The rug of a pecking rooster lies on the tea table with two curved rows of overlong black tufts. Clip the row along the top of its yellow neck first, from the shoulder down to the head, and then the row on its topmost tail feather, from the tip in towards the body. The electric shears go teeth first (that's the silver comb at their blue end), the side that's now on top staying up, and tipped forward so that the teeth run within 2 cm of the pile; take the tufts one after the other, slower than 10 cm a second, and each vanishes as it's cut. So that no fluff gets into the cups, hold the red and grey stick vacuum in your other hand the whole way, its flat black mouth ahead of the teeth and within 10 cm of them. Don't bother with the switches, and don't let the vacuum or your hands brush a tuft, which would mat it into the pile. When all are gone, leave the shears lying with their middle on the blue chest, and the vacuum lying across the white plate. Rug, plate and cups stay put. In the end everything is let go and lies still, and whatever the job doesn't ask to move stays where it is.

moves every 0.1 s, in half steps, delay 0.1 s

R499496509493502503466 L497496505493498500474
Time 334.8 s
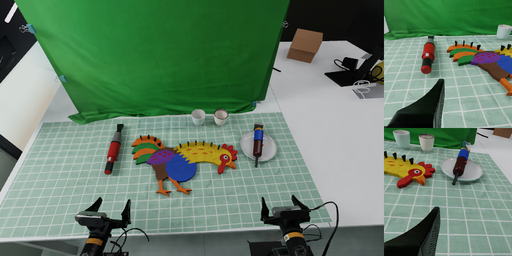C552 R578686315503536593599486503100 L430684312507527596600498493100

R500490517487504505466 L493492510487496501474
R499478540479506510480 L491484523477496501486
R498464559475508512500 L490476535470494501500
R498464577473508515500 L486476549466492500500
R500468588473508515500 L480480557466492500500
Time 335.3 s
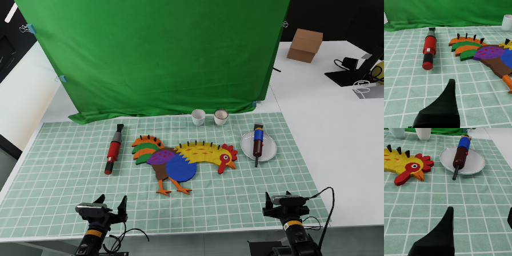C552 R578685320504551586600490501067 L429682315505541591600498495075

R500476573479506512500 L481488548473492501500
R501482576480504511500 L481494552476496500500
R502488582478504511500 L481498560474496499500
R503490583478506511500 L481498562475496497500
R505494584475506512500 L480500567478498497500
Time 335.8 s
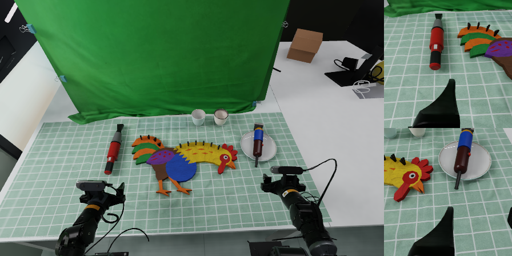C552 R578681336502566575600500497067 L425681326500558581600500500075

R505500584475506512500 L478504570478498497500
R506502582475504512500 L478506570478498497500
R506504582475504512500 L476508573478498497500
R508504583476502513500 L472512575479498495500
R510506580476502513500 L471514573481498496500
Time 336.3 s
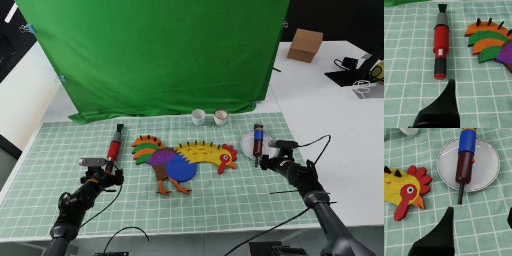C552 R579681353499579562599508492067 L420682340500571571600499502075

R512508581476502513500 L470516572481500496500
R511510583476502513500 L470516574482500495500
R511512578476502513500 L469518573482500495500
R511512578478502514500 L468520575482500495500
R512514577477502516500 L466522574482500495500
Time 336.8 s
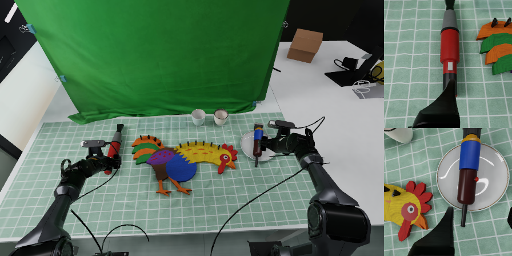C552 R581683371492587549598515489067 L414686355501580560600497502075

R512514574479502517500 L465522571483500496500
R509510547485502511500 L476516544488502496500
R508508537486502510500 L479514537490502498500
R508508535489502509500 L480514535490502498500
R507508536489502509500 L479514537490500498500
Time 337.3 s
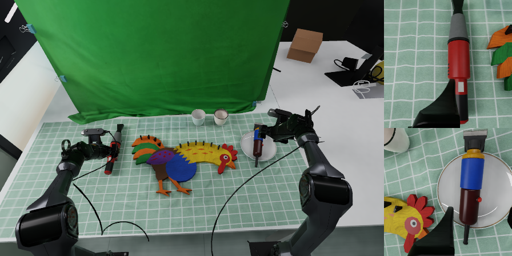C552 R583686383486591539597521486067 L408690367504585553600494502075

R507508532489502509500 L481512531491500499500
R505506525490502508500 L486510524494500498500
R503504517494502505500 L489506516
R504504512495502504500 L490506515494500498500
R504504512495502504500 L490506515
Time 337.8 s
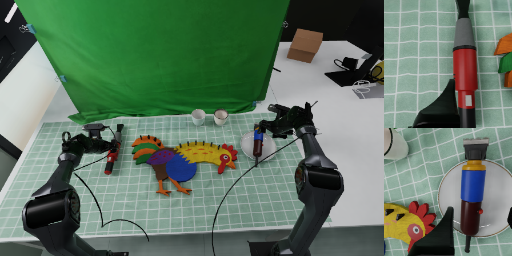C552 R584687389482592534596524484067 L406692373504587549600494502075

R504502515494502505500 L491506516
R504504515494502505500 L490506515497498498500
R504504515495502507500 L490506515495498497500
R504502508 L492504509
R502502504 L495502504
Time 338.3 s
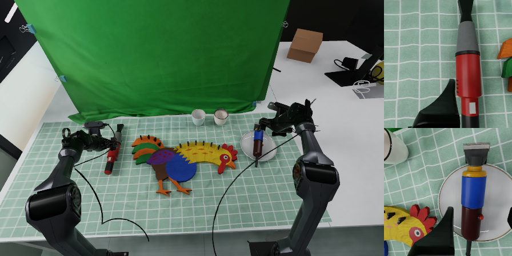C552 R584688392480593531595526483067 L404693376505588547600493501075

L496502502
hold
hold
hold
hold
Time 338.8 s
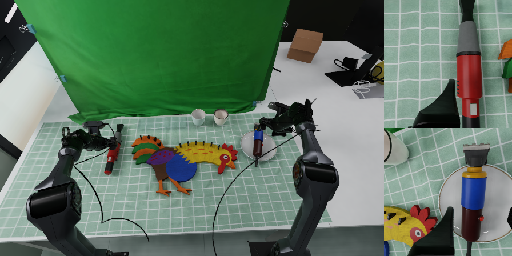C552 R584688393479593531595527483067 L404693376506588546600492502075

hold
hold
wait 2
R497516501 L501514503
R495532504501498498500 L499528504
R492552509 L502552511499502502500
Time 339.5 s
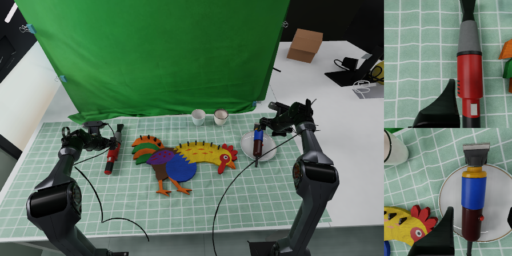C552 R584689392479593531595527482067 L404694376506589546600492502075

R488562514 L504564515
R485556514 L506560516
R485548514 L507550517
R485538514503494499500 L509538518
R485532514503496499500 L511532520
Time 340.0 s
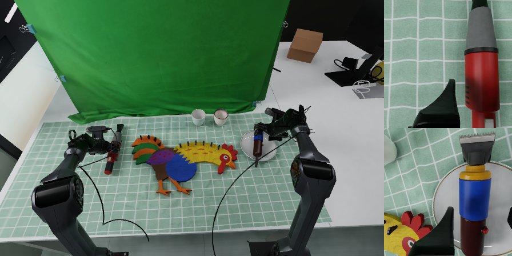C552 R583699394479593530594527481067 L402705378505590544600493503075

R488528511 L510526517
R488524511 L510522514
R490516508 L509512511
R491516506 L509510511
R491518506 L508512513
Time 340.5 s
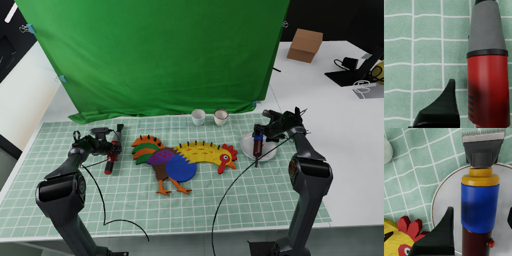C552 R582703395478593530594528481067 L403710380505590544600493503075

R490520508 L508514513
R490520508 L508514513
R491514506 L508508513
R492510504 L508502510
R493506503 L508498510
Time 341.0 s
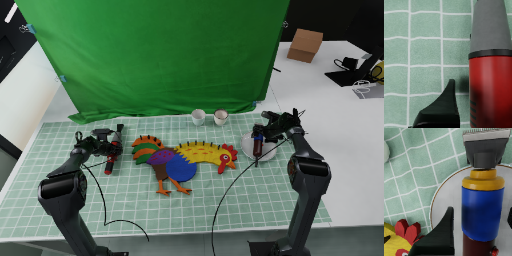C552 R582706396478593530594528481067 L403713380505590543600493503075

R493504503504496498500 L508496510
R493504503 L508496510
R493504503 L506496509
R493500503 L505496506
R496498502 L502498504
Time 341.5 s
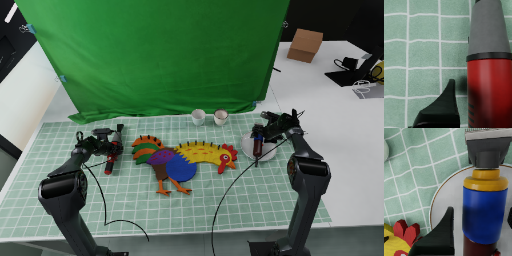C552 R581707396479593531594528482067 L404713381505589545600493502075

hold
hold
hold
hold
R500498500500500500460 L501500498499500502460
R500498500500500500460 L501500498499500502460
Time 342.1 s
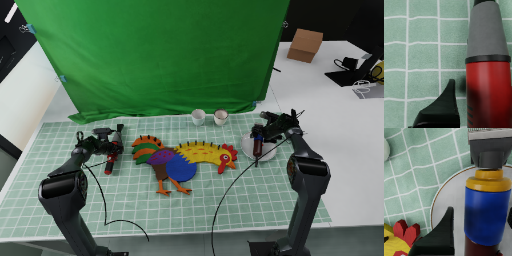C552 R581707396479593531595527483061 L404713382505589545600493502068

R500498500500500500460 L501500498500500500460
R500498500500500500460 L498500499500500500460
R500498500500500500460 L498500499499500502460
R500498500500500500460 L498500499500500500460
R501492503 L499494502
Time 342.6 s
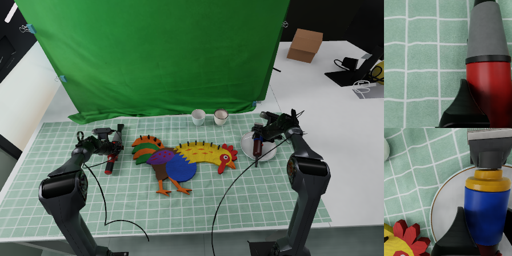C552 R581707396479593531595527483044 L404713382505589545600493502048

R501488506 L499488504
R502482508 L498484506
R500478510 L498478510
R500472510 L498474510
R502466511 L496470512
R501456513 L497458515
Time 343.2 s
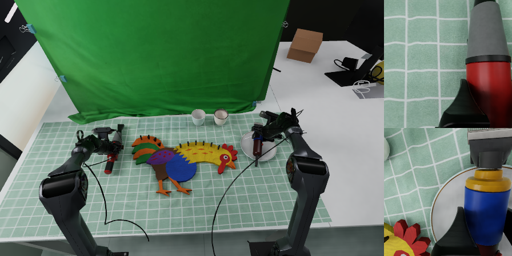C552 R581707397478593529595527483044 L404712382506590544600493502048

R503446514 L496448517
R503422514506502499490 L496426517
R503404514508502498490 L494408515506498502490
R502416511508502498490 L495410514508498503490
R503434509508502498490 L495422514510498502490
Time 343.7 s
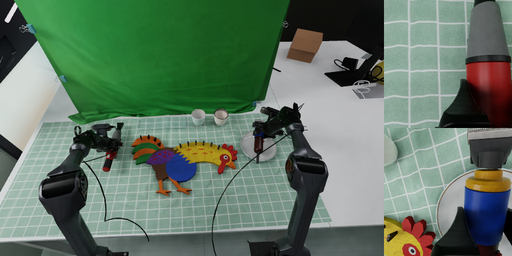C552 R581701398478594527595527483044 L404707382506591541600492502048

R503448507508502498490 L496436512510500502490
R503452507508502498490 L496444512509500501490
R503452509508502498490 L495444511508500503490
R503452509508502498490 L495448511509500501490
R505454511511502498490 L495452511510498502490
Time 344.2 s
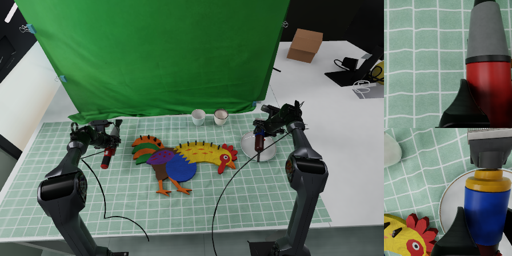C552 R581698398477594526595527483044 L404702383506591541600492502048

R505458511509502497490 L495456511510498502490
R503460509508502498490 L494458513510498502490
R503460509508502498490 L495460514510500502490
R502466508508502498490 L496460512510500502490
R501474506507502500490 L495464511509500501490
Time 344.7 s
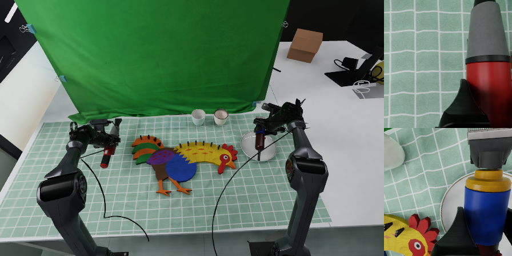C552 R581696398478594527595527483044 L404700383506591542600492502048

R502484504 L495476507
R501494503 L498490503
hold
hold
hold
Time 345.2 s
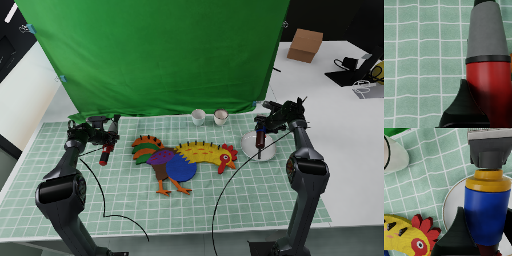C552 R581693399478593529595527483044 L404696384505589545600493502048

R487496498 L523500492
R473492493500504500490 L543496481497500501490
R459488489499508502490 L562496470
R449486486499510502490 L577494466496500502490
R450488485499508502490 L573496465
R453490484499510502490 L571496464
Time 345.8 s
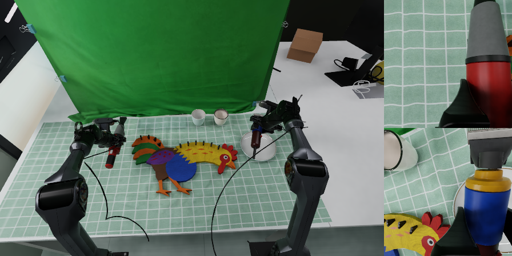C552 R574690397479593530594528479044 L414694379506590542600493501048

R454490485499510502490 L569496463499498504490
R454490482499510502490 L572496463
R469494488499508502490 L549498475
R466492489499508502490 L547500474501500503490
R462492488499508502490 L554502472
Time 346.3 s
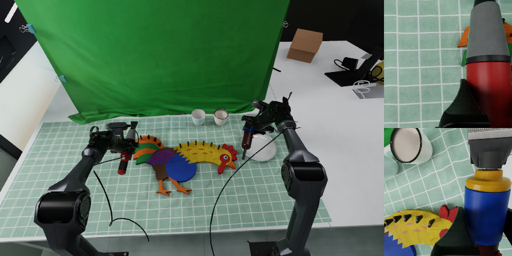C552 R564687394478593530592530474044 L429693371505591540600494501048

R458490483500510500490 L564502464
R469494488500508500490 L549502475
R466494489500506500490 L550502474502502501490
R463494487500508500490 L555502470
R458492483500510500490 L565502462
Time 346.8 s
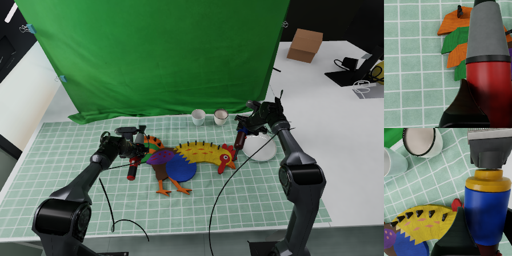C552 R556685391479593531590531469044 L440692364506592540600494500048

R469494488500508500490 L550504474
R466494489500506500490 L550506474501500503490
R462494488501508503490 L553508469
R455492484499510502490 L565508460
R469494488500508500490 L546508469
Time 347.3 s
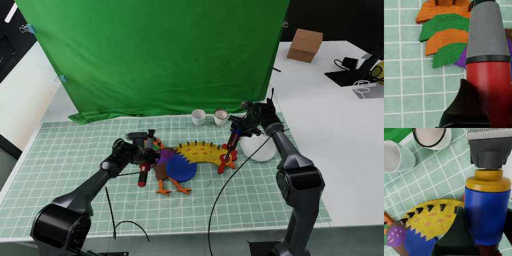C552 R548682388479593531588532464044 L452692358506592540600494500048

R468494487500506500490 L546510466499502502490
R464494485500508500490 L551514462
R458494483500510500490 L561516455
R469498488500508500490 L544514465
R466498486500506500490 L542514464
